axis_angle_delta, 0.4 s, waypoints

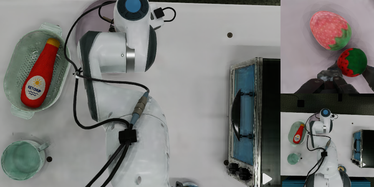R 716 45 17, 0 1 -100, -33 -94 -1, 32. Camera 503 21 1061, 4 -2 -100, 2 -100 2

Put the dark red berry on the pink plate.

position: 0.1 0.5 3.1; rotation: -0.96 -0.28 0.02 0.5; gripper: 0.0
